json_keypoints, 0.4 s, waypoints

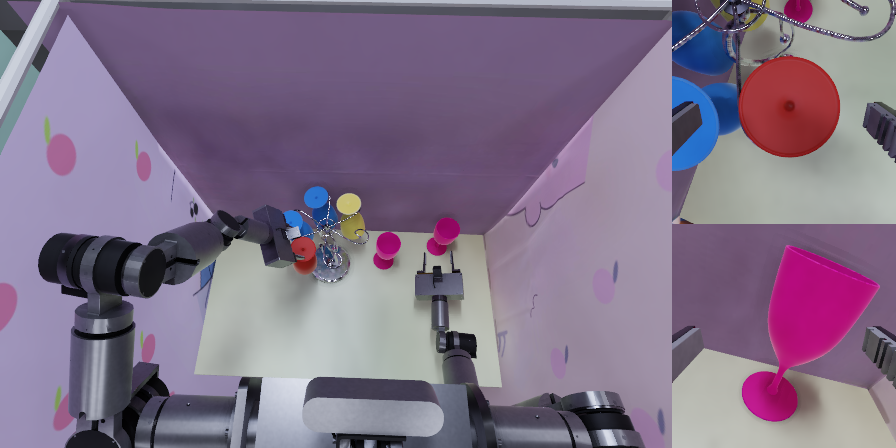R 500 -283 137, 99 -9 -14, -3 -94 34, 78. L 438 165 367, 22 -40 -89, -94 -32 -9, 78. Camera 52 38 1330, 42 2 -91, 3 -100 -1
{"right": {"points": [381.5, -272.8, 154.0, 501.6, -237.1, 120.9, 498.2, -329.3, 154.1]}, "left": {"points": [411.9, 212.5, 474.1, 391.9, 149.1, 362.8, 484.4, 180.3, 371.6]}}

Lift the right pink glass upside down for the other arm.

{"right": {"points": [394.5, -285.2, 145.4, 517.5, -254.1, 119.0, 503.2, -351.0, 119.8]}, "left": {"points": [411.9, 212.4, 474.0, 392.0, 149.0, 362.7, 484.5, 180.2, 371.5]}}
